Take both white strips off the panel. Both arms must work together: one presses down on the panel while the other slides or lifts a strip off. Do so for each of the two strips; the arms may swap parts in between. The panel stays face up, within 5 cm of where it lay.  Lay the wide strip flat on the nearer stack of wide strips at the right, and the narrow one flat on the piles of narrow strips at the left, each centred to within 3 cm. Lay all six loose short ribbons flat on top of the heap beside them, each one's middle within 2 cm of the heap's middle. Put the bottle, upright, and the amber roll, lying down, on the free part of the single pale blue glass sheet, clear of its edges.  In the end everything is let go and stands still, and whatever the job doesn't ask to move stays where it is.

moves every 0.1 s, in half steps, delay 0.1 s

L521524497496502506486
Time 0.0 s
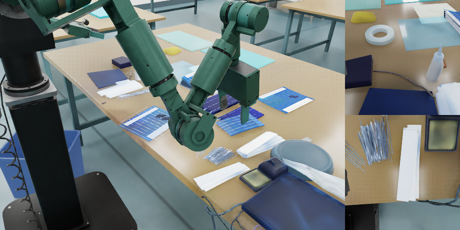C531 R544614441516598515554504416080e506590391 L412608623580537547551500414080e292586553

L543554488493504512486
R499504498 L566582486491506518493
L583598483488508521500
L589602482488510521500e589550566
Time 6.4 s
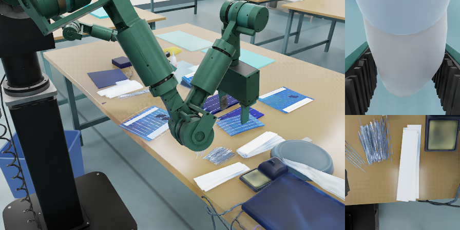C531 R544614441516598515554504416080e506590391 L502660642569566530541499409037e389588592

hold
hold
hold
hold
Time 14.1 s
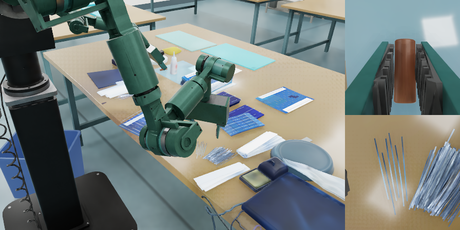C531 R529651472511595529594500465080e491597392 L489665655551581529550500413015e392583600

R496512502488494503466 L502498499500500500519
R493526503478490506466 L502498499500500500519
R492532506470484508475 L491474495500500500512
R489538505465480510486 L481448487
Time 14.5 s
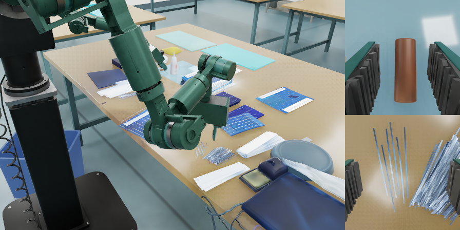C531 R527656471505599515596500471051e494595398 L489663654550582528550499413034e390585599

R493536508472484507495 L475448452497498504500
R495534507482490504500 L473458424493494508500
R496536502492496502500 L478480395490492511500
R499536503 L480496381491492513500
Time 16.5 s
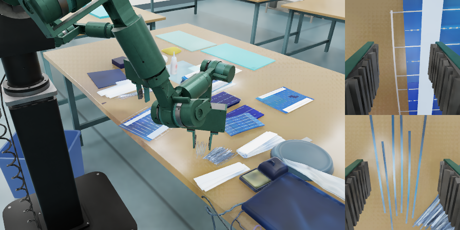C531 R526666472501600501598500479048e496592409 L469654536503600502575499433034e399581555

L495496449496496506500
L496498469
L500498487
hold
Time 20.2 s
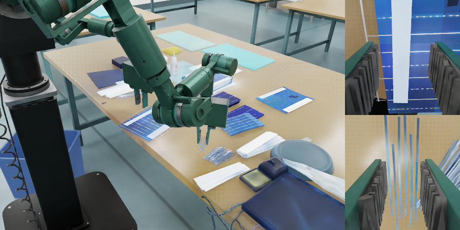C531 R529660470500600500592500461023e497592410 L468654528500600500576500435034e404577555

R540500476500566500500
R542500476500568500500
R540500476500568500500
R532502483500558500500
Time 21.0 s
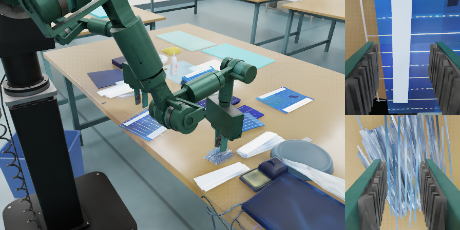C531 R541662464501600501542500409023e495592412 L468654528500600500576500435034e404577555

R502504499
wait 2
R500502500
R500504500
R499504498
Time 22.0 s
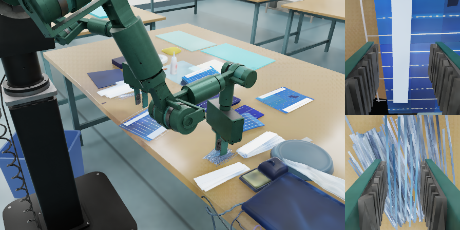C531 R542665463501600501542500409023e494592412 L468654528500600500576500435034e404577555

R500504500
R500506500
R500504500
R501504502
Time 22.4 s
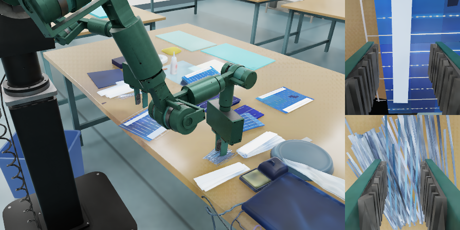C531 R542665463501600501541500409023e494592412 L468654528500600500576500435034e404577555

R500500500
R500500500
hold
hold
R500500500500500500514 L498524501
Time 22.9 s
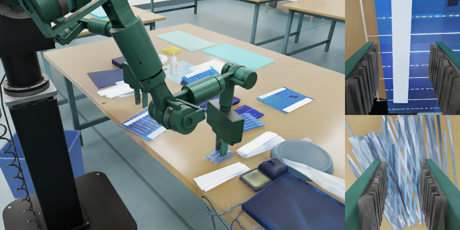C531 R542665464501600501541501409023e494592412 L468654528500600500576500435034e404577555

R500498500500500500511 L498548501498502501500
R496474502500500500505 L498552501
R494450505 L498548501
R474456519511486495500 L498526501
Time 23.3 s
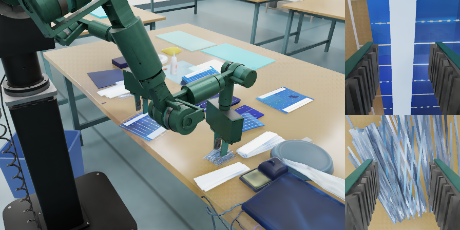C531 R540661463500600500542500409035e493594411 L468664528500600500575500434034e404577554

R456470532520472490500 L500506500
R434488543525462488500
R425498552529458486500
R417502553529458486500 Le509494518
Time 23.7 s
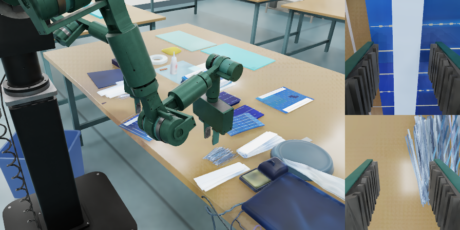C531 R531657471506598516560509421035e487597405 L468665529500600500575500434034e404576554

R419500552529458486500 Le510494520
R419498552531458485500
R418498551531458485500
R418500551529458486500
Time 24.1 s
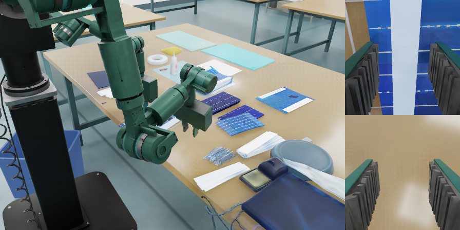C531 R512656485507590543586517451035e475602392 L468665529500600500575500434034e405576556

R419500552529458486500
R419498552529458486500 Le510492517
R420498551529458486500 Le511492519
R420498551529458486500
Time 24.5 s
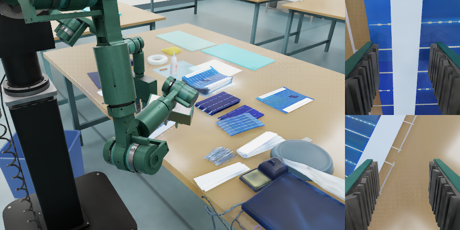C531 R497655495501579561597514480035e471603385 L468665529500600500575500434034e406575557

R419496552531458485500
R429500545530462488500
R439506538526466490500
R458520527514478493500
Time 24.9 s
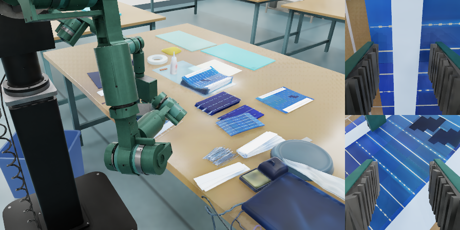C531 R479656506486563576599503515035e473602381 L468665529500600500575500434034e407575559

R474532519507488497500 Le510492515
R486538511504494498500 Le510490517
R494538505
R498520501
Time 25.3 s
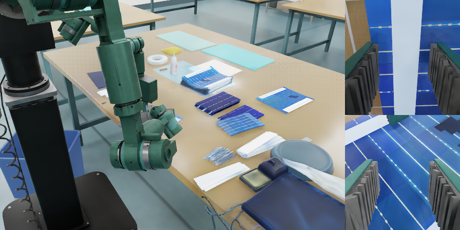C531 R476664508484561577598500521035e475602382 L468665529500600500575500434034e408574560

hold
hold
hold
hold
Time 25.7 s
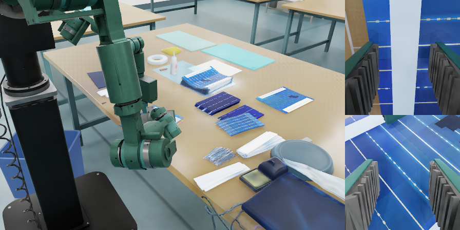C531 R476664509484561578598500520035e475602383 L468665529500600500575500434034e408574560

hold
R498502501
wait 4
R500502500
hold
R500502500
hold
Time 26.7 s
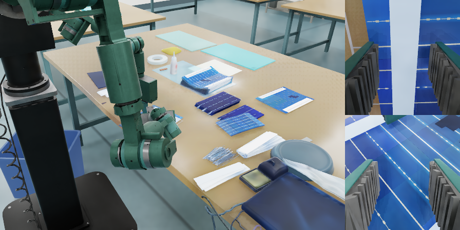C531 R476664509484561578598500520035e475602383 L468665529500600500575500434034e408573561

L500504500
L498508501500502500500
L500508500
L500508500
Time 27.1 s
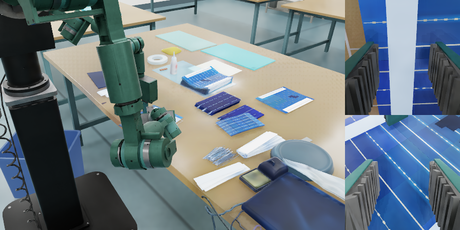C531 R476664509484561578598500520035e475602383 L468666529501600500575500434034e408573560

L499508498
L499508498
L500500500
R502502499 L500500500
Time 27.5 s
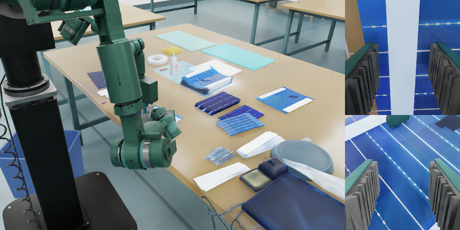C531 R477664509484561578598500520035e475602383 L468666529500600501575500434034e408573559

L500500500
L497498499
L497498499
hold
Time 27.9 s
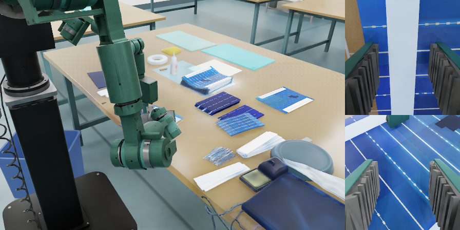C531 R477664509484561578598500520035e475602383 L468666529501600500575499433034e408573560

hold
hold
L500502500500500500481
L500502500500500500481
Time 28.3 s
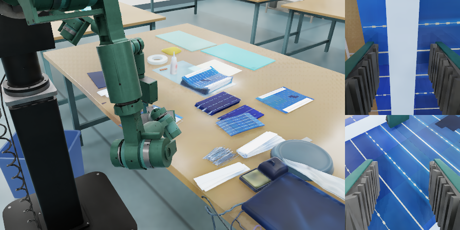C531 R477664509484561578598500520035e475602383 L468666529501600500574499433026e408574560

R500502500 L498502501500500500489
hold
hold
hold
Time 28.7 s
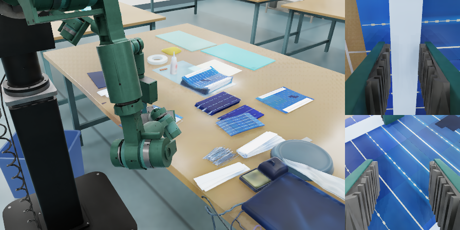C531 R477664509484561578598500520035e475602383 L468666529501600500574499433020e408574561

L500500500500500500506
hold
L500472500
L499440503
L483440539500502500500
L471448574502504499500
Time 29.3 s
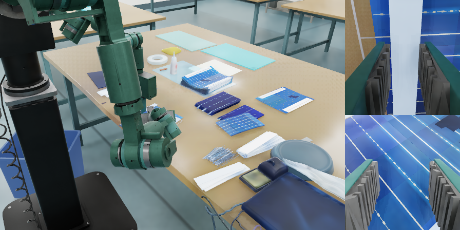C531 R477664509484561578598500520035e475602383 L466657530501600499574498432020e406575569

L457474605503506501500
L450494617500508500500
L446502623501506502500
L446502623503506501500
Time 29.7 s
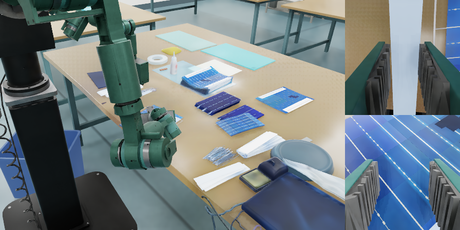C531 R477664509484561578598500520035e475602383 L458654551500600500571500430020e400579589

L447500621500508500500
L445500622500508500500
R499502498 L450502613500506500500
R499504498 L453506605503506501500e433506559
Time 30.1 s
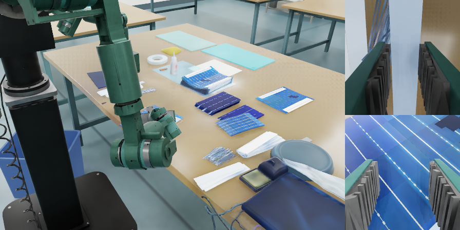C531 R477664509484561578598500520035e475602383 L447654575500600500566500425020e387581608

L466520576e447510532
L476532551500502500500
L488538526
L494540512
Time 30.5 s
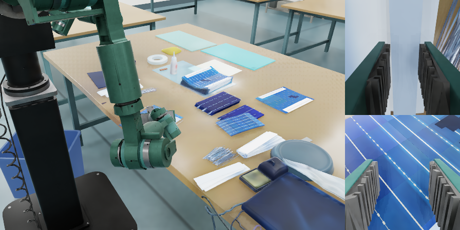C531 R477664509484560578598500520035e475602383 L440658589500600500564500423020e377582616

L499522503
L500506500
hold
hold
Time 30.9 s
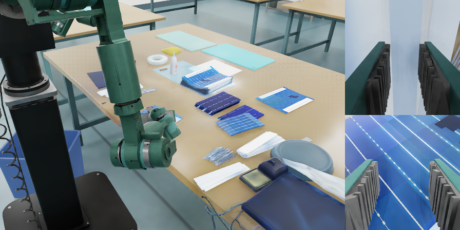C531 R477664509484560578598500520035e475602383 L440663590500600500564500424020e375583616

L504502498
L505504496
L505506496
L503504496
L502506499
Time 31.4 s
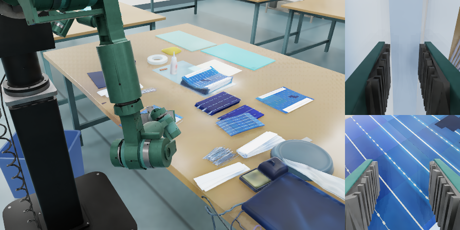C531 R477664509484560578598500520035e475602383 L440664590500600500564500423020e376583615

L502508499
L500510500
L500510500
L500510500
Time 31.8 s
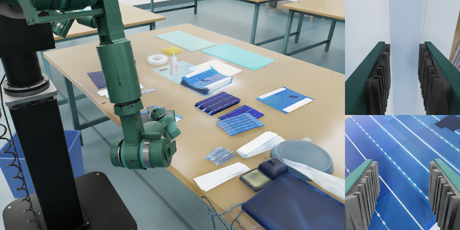C531 R477664509484560578598500520035e475602383 L441665590500600500564500423020e376584615

L500500500
L500500500
L498502501
L500498500
L499496498
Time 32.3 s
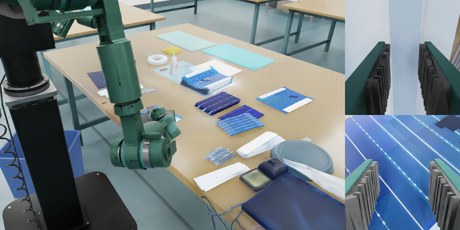C531 R477664509484560578598500520035e475602383 L441665590501600501564500423020e376584614

L500496500
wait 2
R506474488500500500509 L500498500500500500515
R511446477500500500509 L500498500500500500515
R516460481484514503500 L500470496500500500508
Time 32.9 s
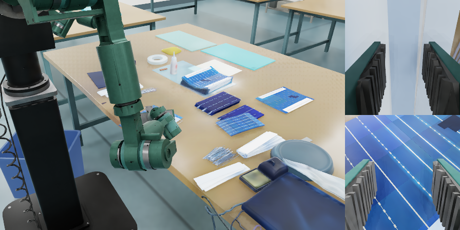C531 R476659506483561577598501521044e473602383 L440665589500600500564500423034e376584615

R514484489468530507500 L502442490
R517490494463534507500 L517450452505512487500
R515492495460534508500 L529470417509524473500
R518492496460536508500 L532488391509530469500
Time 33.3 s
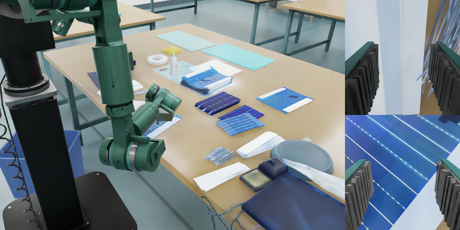C531 R480658503495580560599509496044e467603390 L443656580509599504557498418034e377584612

R519490498461536507500 L535496383509532469500
R518492496462536509500 L536500376511532468500e497538428
R516490497462534509500 L536500376510532466500e492538424
R514492498460534510500 L533502375509532467500
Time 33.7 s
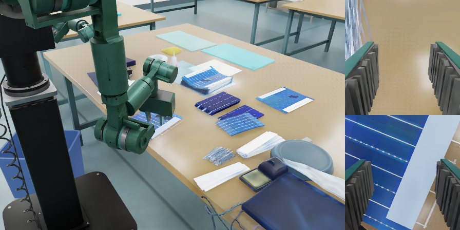C531 R484657501502593538595510470044e462602408 L450655559531595507539494408034e377590602

R515494499460536510500 L534500377510532466500
R513496498464534508500 L536498376510532466500
R509496500466530507500e534456579 L536498376510530466500
R507512501478520504500e539468548 L532500387509528469500e494516432
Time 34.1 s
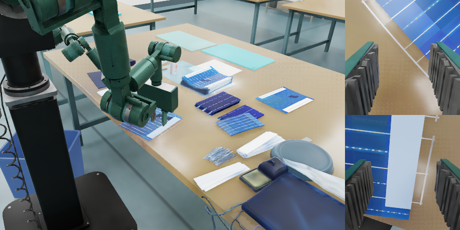C531 R487657500501600506581503441044e463594429 L459655530557582503512495401034e377594587

R511524504487510502500 L530502397509528472500e491514435
R504534503495504503500 L521518428507520481500
R498538505 L511530455504512489500
R497522504 L506536480502504495500
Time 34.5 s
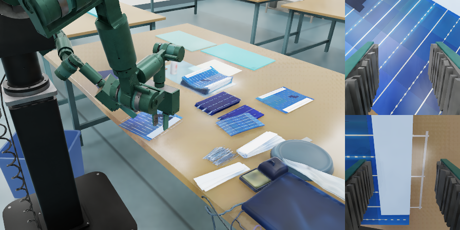C531 R488663500500600500578500438044e468591434 L464659514569572497496499400034e377596577

R499506503e521500492 L502538490
R499500503e521500492 L500522496
L499504498
hold
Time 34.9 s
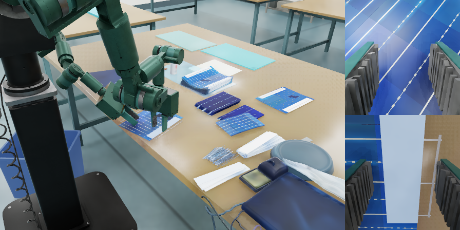C531 R487664501499600501579501438044e469591434 L464664513569572497496500400034e376597575

hold
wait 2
L498504501
hold
L500504500
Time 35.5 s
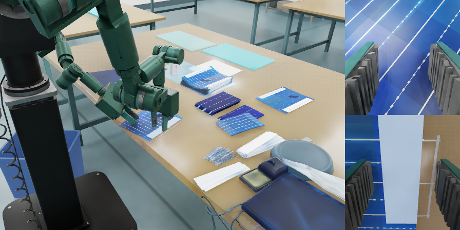C531 R487664501499600501578501438044e469591434 L464664513569572497496500400034e376597575

L497506499
L497506499
L497504499
L497504499
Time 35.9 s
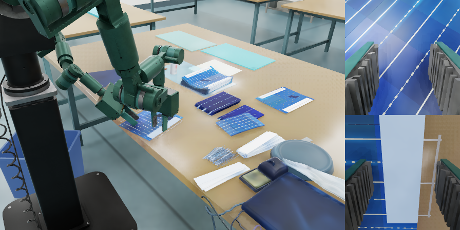C531 R487664501499600501578501438044e469591434 L464664513570571497496500400034e376597575

L497504499
L497504499
L497504499
L497504499
hold
R498502501 L497502499
R498504501
R500504500
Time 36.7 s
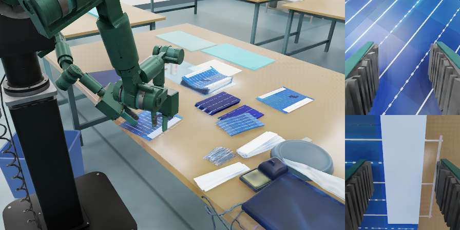C531 R487664501499600501578501438044e469591434 L464664513570571497496500400034e376597574

R500504500
R498506501e515500495
R498506501e519500493
R502504499 L497504499
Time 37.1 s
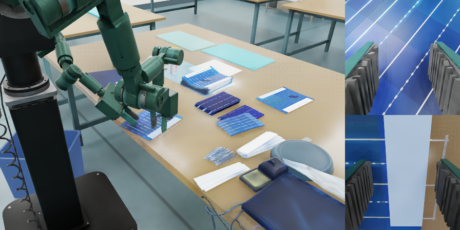C531 R486665501499600501578501438044e470591433 L464664513570571497496500400034e376597574

L497504499
R500504500 L497504499
R500506500 L497502499
R500506500
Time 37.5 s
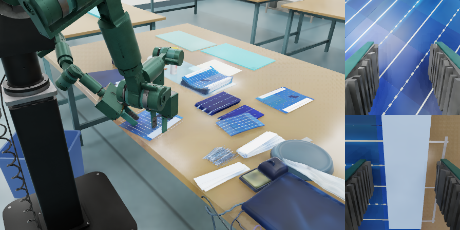C531 R487666501499600501578501437044e472590433 L464664513570571497496500400034e375597574

R500500500 L497502499
R500500500 L497504499
L497504499
L497504499
R500502500500500500482 L497504499
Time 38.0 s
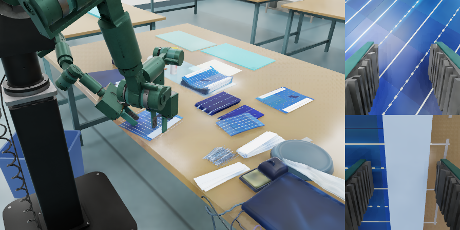C531 R487666502499600501578501437044e472590433 L464664513570571497496500400034e375597574

R500504500500500500482
R500502500500500500490
L497502499
L497502499
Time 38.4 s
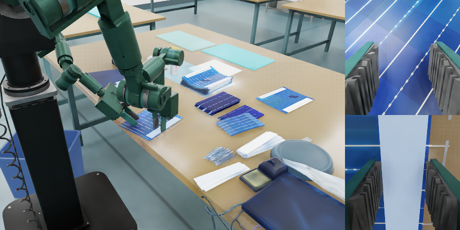C531 R487666502499600501578501437030e472590433 L464664513570571497496500400034e375597574

L499502498
R500502500500500500506
hold
L497502499
R501470497
R503440496
R524440466500506500500
R543450437500512500500
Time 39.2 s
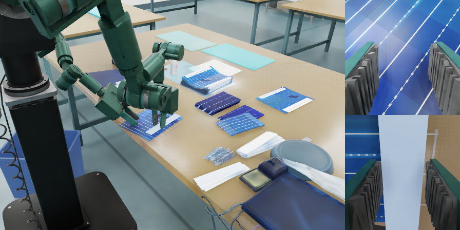C531 R487659500499600501578501437030e473591431 L464664513570571497496500400034e376597574

R561476409498514501500
R570494396500516500500
R573502389499518498500
R573504389499518498500 L497504499
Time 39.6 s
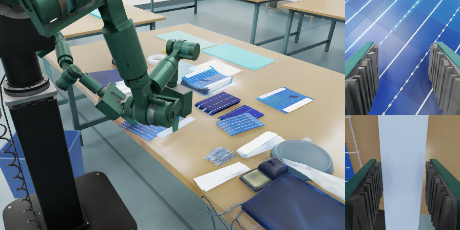C531 R500654482500600501570501429030e479596418 L464664513570571497496500400034e376597574

R572502392500518500500 L497504499
R572500392498518501500 L497504499
R574502391498518501500
R574502391500518500500e534498413 L497502499
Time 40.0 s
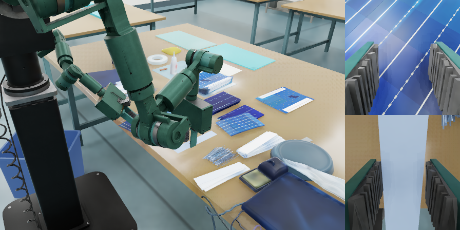C531 R518654456499600501559501419030e486599398 L464664513570571497496500400034e376597574

R568502396499516498500
R562502404499516498500
R548516428500512500500
R534530450500508500500
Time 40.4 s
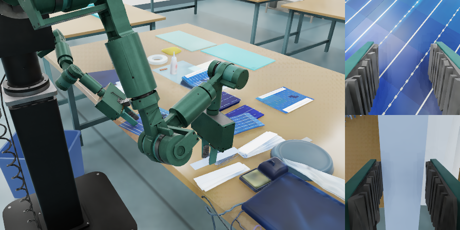C531 R530655439500600501551500414030e490598386 L464664513570571497496500400034e376597574

R517536474
R506540488
R501524497 L497504499
R500506500 L497504499
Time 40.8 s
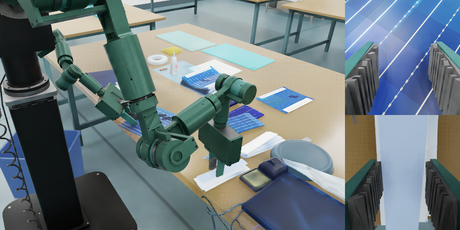C531 R534663433500600501548500412030e489598381 L464664513570571497496500400034e376597574

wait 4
R500502500
R498504501 L497502499
R498504501
R500504500
R500506500
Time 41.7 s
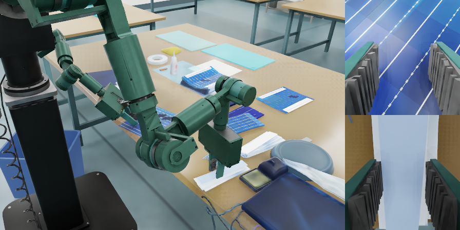C531 R534663434501600501548501412030e489598381 L464664513570571497496500400034e376597574

R498506501
R500504500
R500504500
R500506500
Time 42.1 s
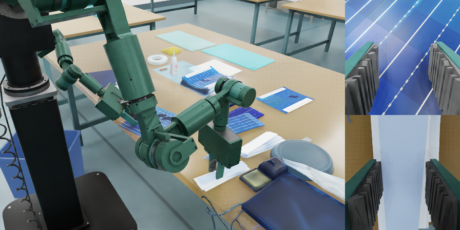C531 R534664434501600501548500412030e489598381 L464664513570571497496500400034e376597574

R500504500
R500504500
R500506500
R500500500
